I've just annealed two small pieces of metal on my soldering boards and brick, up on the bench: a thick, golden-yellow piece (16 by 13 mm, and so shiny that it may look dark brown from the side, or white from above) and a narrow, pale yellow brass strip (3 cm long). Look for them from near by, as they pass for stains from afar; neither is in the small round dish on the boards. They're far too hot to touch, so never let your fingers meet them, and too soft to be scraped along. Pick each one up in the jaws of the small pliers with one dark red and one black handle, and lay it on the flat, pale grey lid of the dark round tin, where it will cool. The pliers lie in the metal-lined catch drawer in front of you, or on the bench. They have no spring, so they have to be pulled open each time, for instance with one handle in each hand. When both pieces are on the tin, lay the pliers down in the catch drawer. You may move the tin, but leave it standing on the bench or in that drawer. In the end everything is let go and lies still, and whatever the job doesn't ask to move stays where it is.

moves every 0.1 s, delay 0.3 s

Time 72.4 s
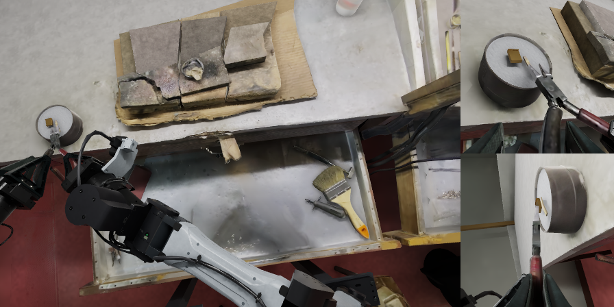C580 R424627273423529557521596479009 L410629272524549584592460497044

R501496502
R501496502
R501497501
R501498501
R501498501
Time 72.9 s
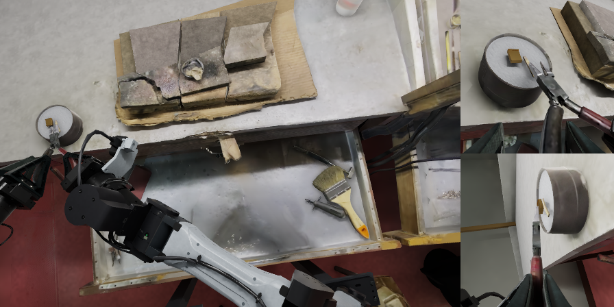C580 R424627273423529558520596479009 L410629272524549584592460497044

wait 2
R501496500 L502494497501495500500
R501494500 L504486494503490499500
R501490498 L503472492502491498500
R497500488500496496491 L499456496502494497500
R486524473499491491491 L497443498504498499500
R477545467497487486491 L496431503508500503500
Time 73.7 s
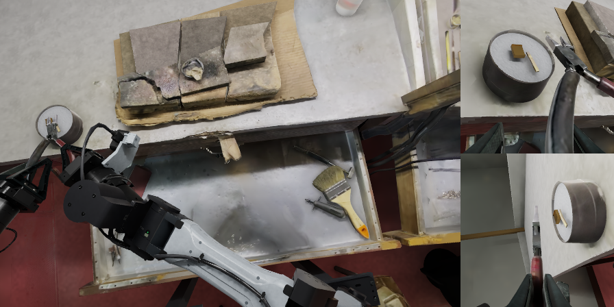C580 R427619279426522563511597479009 L411630270519550585592461502044

R475555465497486483491 L501437506509501503489
R477552465497485483491 L506448507508502503489
R495547463500485485491 L527455505504504504495
R513542461502485487491 L546456503501506507500
R526548458504484486491 L563456502496510512500
